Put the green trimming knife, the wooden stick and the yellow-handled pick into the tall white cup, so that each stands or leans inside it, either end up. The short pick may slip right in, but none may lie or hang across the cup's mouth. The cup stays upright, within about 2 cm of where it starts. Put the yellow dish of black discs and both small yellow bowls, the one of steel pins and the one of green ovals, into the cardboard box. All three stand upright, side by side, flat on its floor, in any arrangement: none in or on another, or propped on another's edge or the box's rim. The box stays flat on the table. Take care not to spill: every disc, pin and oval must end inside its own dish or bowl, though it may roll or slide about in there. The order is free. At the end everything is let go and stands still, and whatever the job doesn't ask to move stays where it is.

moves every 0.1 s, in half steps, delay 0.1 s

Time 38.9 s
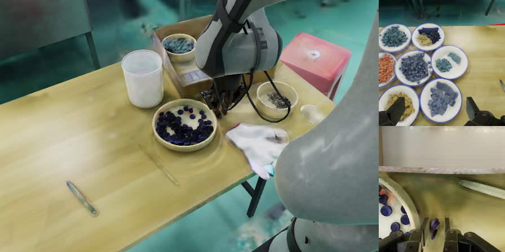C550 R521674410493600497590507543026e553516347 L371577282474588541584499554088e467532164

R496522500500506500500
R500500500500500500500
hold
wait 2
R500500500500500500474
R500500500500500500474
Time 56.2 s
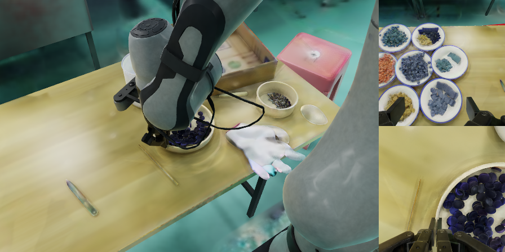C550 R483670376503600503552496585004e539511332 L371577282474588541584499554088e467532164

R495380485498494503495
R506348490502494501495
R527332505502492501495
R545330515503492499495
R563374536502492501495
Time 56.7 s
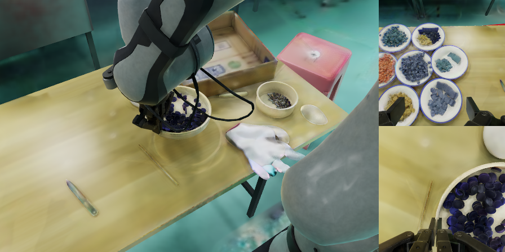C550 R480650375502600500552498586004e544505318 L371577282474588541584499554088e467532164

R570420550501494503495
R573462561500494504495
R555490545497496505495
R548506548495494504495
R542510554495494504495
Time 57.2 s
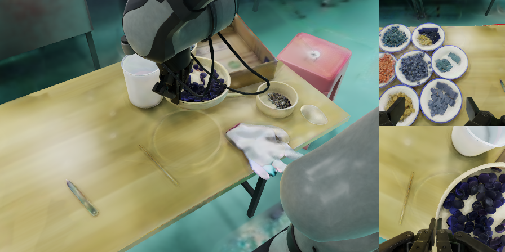C550 R491636384503600503551495586004e551503305 L371577282474588541584499554088e467532164

R545514569495492504495
R533514562495492504495
R529518576498492503495
R525520586498492503495
R528522597498492503495
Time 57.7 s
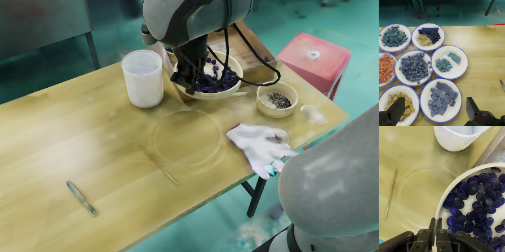C550 R500637393503600502550497586004e551503309 L371577282474588541584499554088e467532164

R520520582498492503495
R520522587498492503495
R519522591498490503495
R520522601498490503495
R516518585498492503495
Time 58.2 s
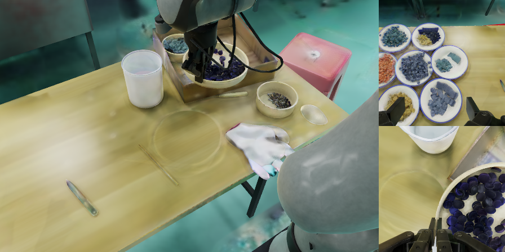C550 R506639408503600502550497587004e551505320 L371577282474588541584499554088e467532164

R516520589498492503495
R518522590496492502495
R520522599497490501495
R516520582497490501495
R516520585496492502495
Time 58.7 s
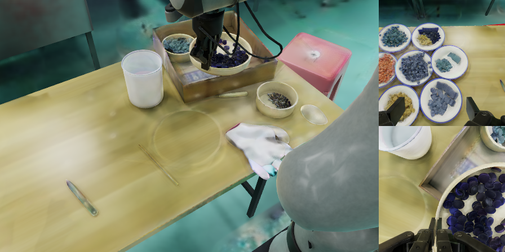C550 R510640423502600503549496587004e550508330 L371577282474588541584499554088e467532164

R517522588496492502495
R523520598496490502495
R517518583496490502495
R516520582496492502495
R514522577496492502495
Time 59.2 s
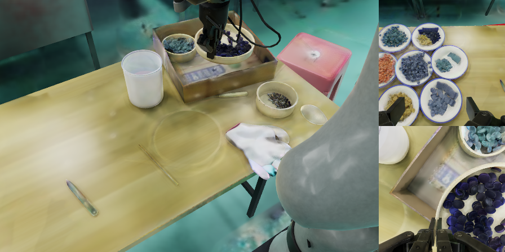C550 R514642436502600503548496588004e550512340 L371577282474588541584499554088e467532164

R514520574496492502495
R512520568496492502495
R510518557496492502495
R509518547497490501495
R507518539497490501495
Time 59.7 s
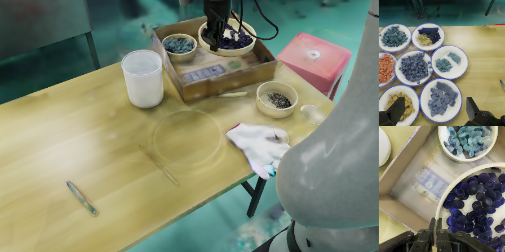C550 R517644448502600502548497588004e550518348 L371577282474588541584499554088e467532164

R505518534496492502495
R505516531498492503495
R506516529498492503495
R507516527498492503495
R505516526496492502495
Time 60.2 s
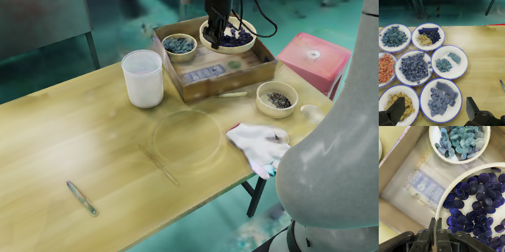C550 R518645452503600503547496588004e550520352 L371577282474588541584499554088e467532164

R504516521496492502495
R501514517496492502495
R500512512498492503495
R501510510498492503495
R502510508498492503495
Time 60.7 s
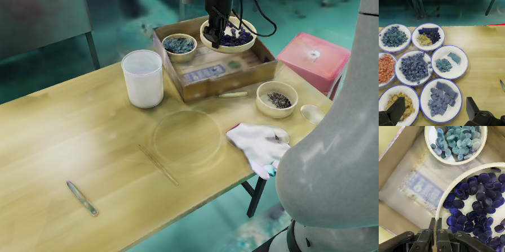C550 R518646454503600502547497588004e550522353 L371577282474588541584499554088e467532164

R502510508498492503495
R500508507498494503495
R497508505
R492504502
R489500498
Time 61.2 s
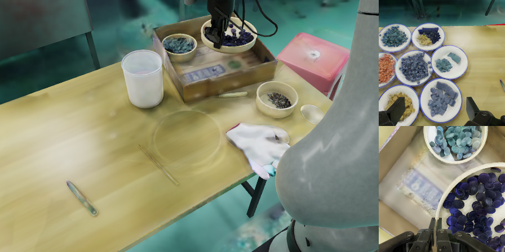C550 R520647455502600502544497590004e550522354 L371577282474588541584499554088e467532164

R492498498
R495496497
R498498496
R499498497
R500498496
R499498497
R498498496
R498498496
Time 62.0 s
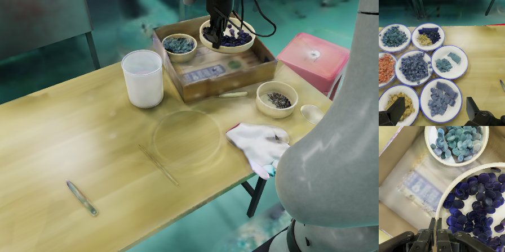C550 R519647455501600501544498590004e550523355 L371577282474588541584499554088e467532164

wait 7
R503504499
R504510500
R510530503
R516550505
R515572507
R513582510
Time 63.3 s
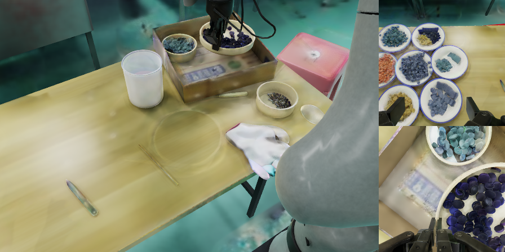C550 R519649455501600500544499590005e550524356 L371577282474588541584499554088e467532164

R509580512
R507570511
R506556513
R506544513
R508536514
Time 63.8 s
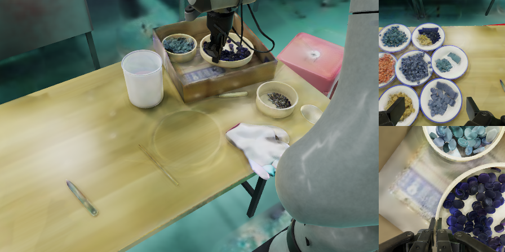C550 R519661454500600499544501590005e550528360 L371577282474588541584499554088e467532164

R508528514505500496495
R508528514505500496495
R507530516505498496495
R507532516505498496495
R507534516505498496495
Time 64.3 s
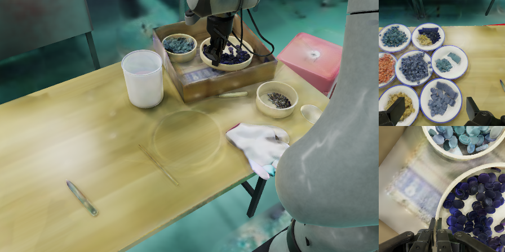C550 R519663454499600499545501589005e550529361 L371577282474588541584499554088e467532164

R507530516505498496495
R508524517505498496495
R508520517505498496495
R508520517505498496495
R508520517505498496495
R508520517505498496495
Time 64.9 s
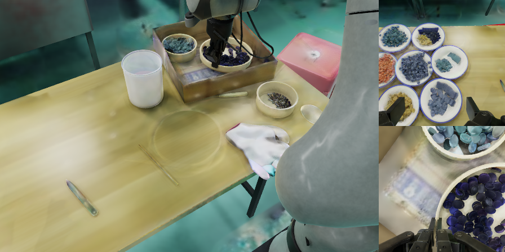C550 R519665454499600499545501589004e550530362 L371577282474588541584499554088e467532164

R508518514503498495495
R505514510
R502508508
R500504504
hold
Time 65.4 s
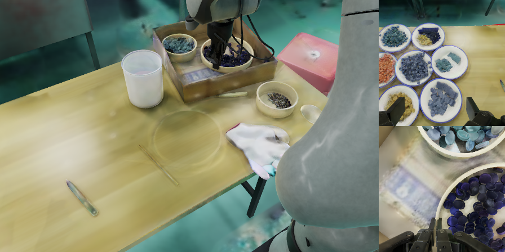C550 R520667456501600501543499590004e549532363 L371577282474588541584499554088e467532164

hold
hold
hold
R500500500500504500516
R500500500500504500516
R500500500500502500516
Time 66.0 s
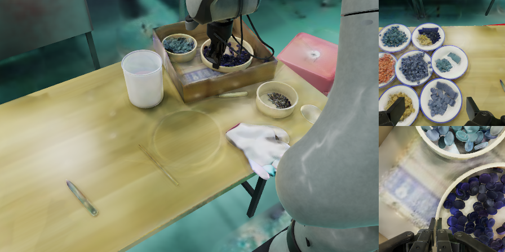C550 R520668456501600501544499590009e549532364 L371577282474588541584499554088e467532164

R501500498500500500507
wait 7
R499478497
R499456497
R512418491499502502500
R524382484
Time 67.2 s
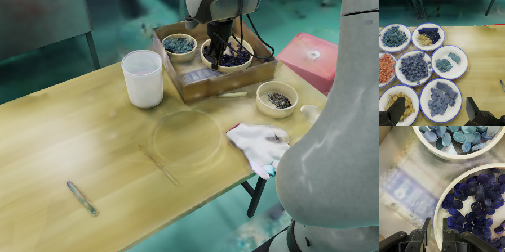C550 R520667456501600501544498590020e549532364 L371577282474588541584499554088e467532164

R557372464495504501500
R583376445492506505500
R595410429491504506500
R594440422492502509500
R584462423492500509500
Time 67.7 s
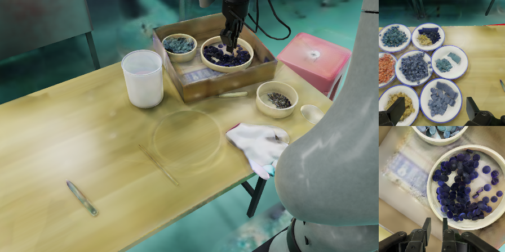C550 R530650456503600501547497588020e553523355 L371577282474588541584499554088e467532164

R577474423492500509505
R574478428494500510505
R574478432495500509505
R575480433497500510500
R576480436497500510500
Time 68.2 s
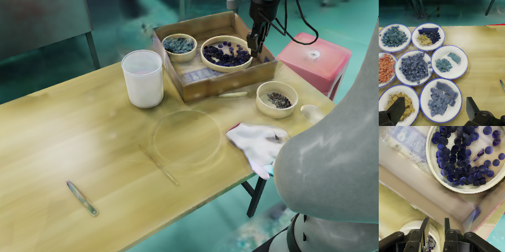C550 R550647446502600497550501587026e559517348 L371577282474588541584499554088e467532164

R573482437498500511500
R571498440498500511500
R564510445499500509500
R553516451499500509500
R537514459499500509500
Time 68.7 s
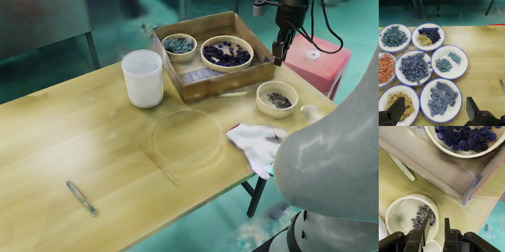C550 R566648438502600494552504586026e563514344 L371577282474588541584499554088e467532164

R519516469501500510500
R505518477501498510500
R499520483501498510500
R496520488501498510500
R496520491501498510500
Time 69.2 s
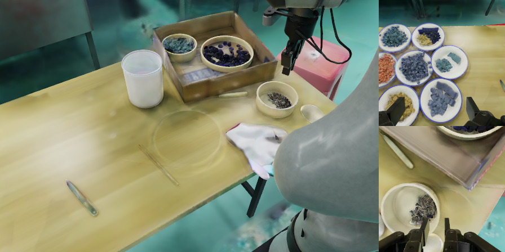C550 R571652434501600494552505585026e565514344 L371577282474588541584499554088e467532164

R497522493502498508500
R499522495502498508500
R499522495500498507500
R499518495500498507500
R498512496500498507500
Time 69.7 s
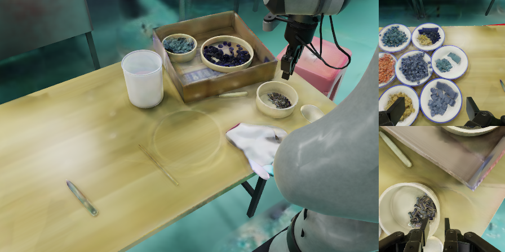C550 R572656433500600494553505585026e565515345 L371577282474588541584499554088e467532164

R497506498500498507500
R497502498500498507500
R497500498502498508500
R497500498502498508500
R497500498500498507500
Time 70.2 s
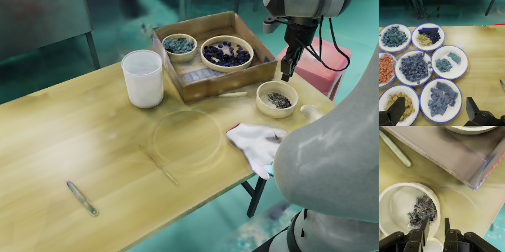C550 R572658433500600493553506585026e565516346 L371577282474588541584499554088e467532164

hold
R498500496
R497500498
R497500498
hold
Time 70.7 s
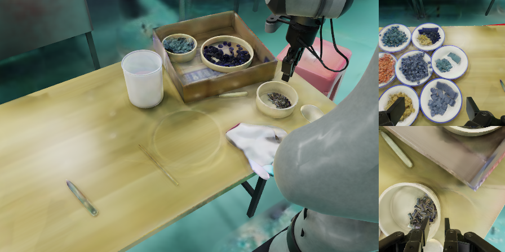C550 R572658433497600494552507585026e566516346 L371577282474588541584499554088e467532164

hold
R496512500
R496526500
R495548501
R495568504
R495568504
R497560505
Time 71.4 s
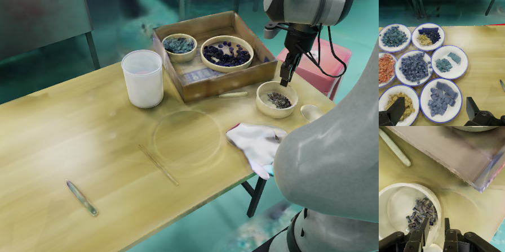C550 R571663432496600493552508585026e566518349 L371577282474588541584499554088e467532164

R496538507
R497516510
R497502512503500499474
R499496513503500499474
R497496512503500499475
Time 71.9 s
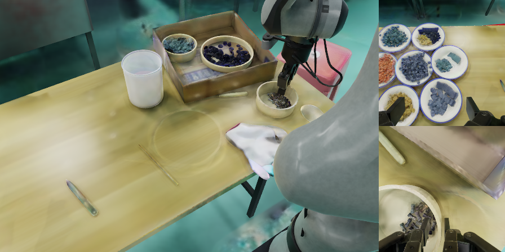C550 R571670431496600493552508585018e567521353 L371577282474588541584499554088e467532164

R498496511501500498489
R498496508
R498496508
R499498506
hold
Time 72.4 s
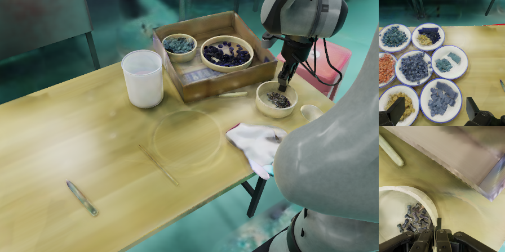C550 R571670432496600494552507585004e567521353 L371577282474588541584499554088e467532164

hold
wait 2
R501482498
R500462500
R492434502498510499496
R483408501501518498496
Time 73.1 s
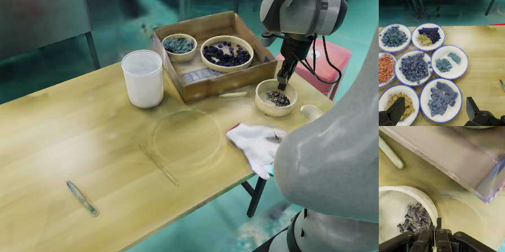C550 R570668433496600494552507585004e566520352 L371577282474588541584499554088e467532164

R468376499501528498496
R455352496501536498496
R439342496500542500496
R427342498502544501496
R419376498502540501496
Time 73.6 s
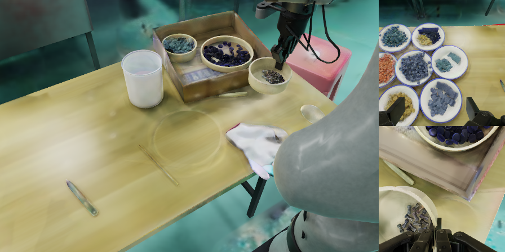C550 R564648437497600494567507574004e563514344 L371577282474588541584499554088e467532164

R414412499501536503496
R412440498501534503496
R438466498501524503496
R435474503501522503496
R430474507500524504496
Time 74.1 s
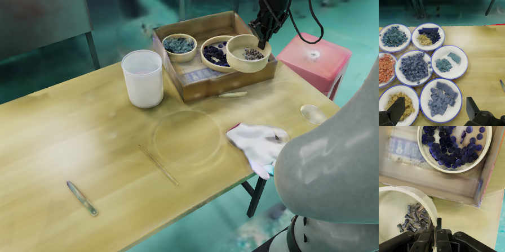C550 R549635438496600496580506560004e558510336 L371577282474588541584499554088e467532164

R416472512500526504496
R430476511500520504496
R426482518499522502496
R424488524499524502496
R415492533498528503496
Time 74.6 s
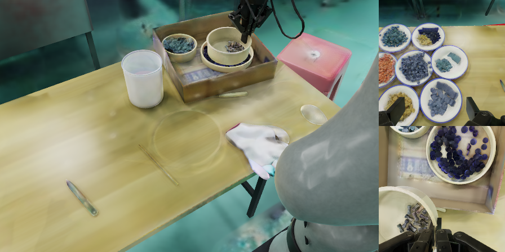C550 R537631440496600497586505550004e556510336 L371577282474588541584499554088e467532164

R434498528498522503496
R442520526498522503496
R453534523498522503496
R456542522498524503496
R456542522501522503496
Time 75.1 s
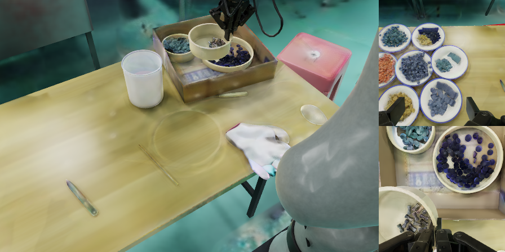C550 R525633444495600496593506537004e553513341 L371577282474588541584499554088e467532164

R464532520502516504496
R471526517502514504496
R480520514502512504496
R486518512502510504496
R486516512502508504496
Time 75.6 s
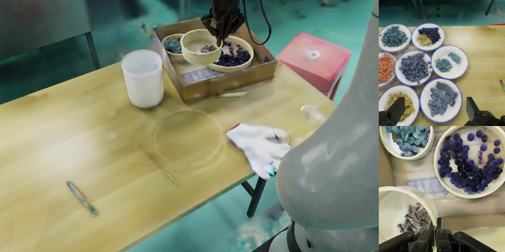C550 R520639446495600496596506529004e551516345 L371577282474588541584499554088e467532164

R487518511502508504496
R484518511502508504496
R484518511502510504496
R485512510502508504496
R488506509502506504496
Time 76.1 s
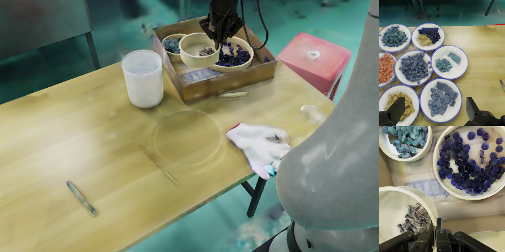C550 R519643446495600497596506526004e550517347 L371577282474588541584499554088e467532164

R490502508502504504496
R492498509502504504496
R492498509502504504496
R492498509502504504496
R494500506
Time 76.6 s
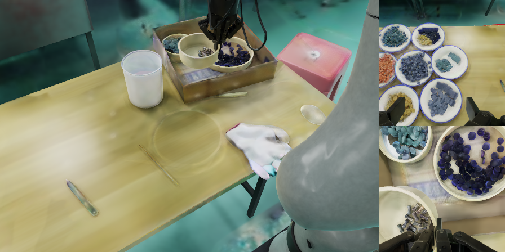C550 R518643447494600497597506525004e550517348 L371577282474588541584499554088e467532164

R495500504
hold
hold
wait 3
R501526498
R502554497
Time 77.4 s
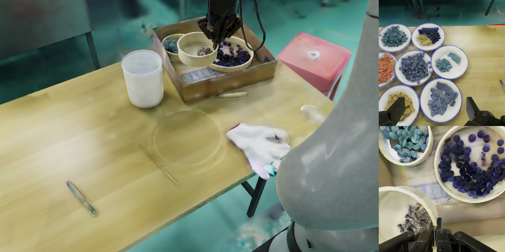C550 R518643447493600498597507524004e550518348 L371577282474588541584499554088e467532164

R501580494
R501594491
R500576488
R500562488
R502548489
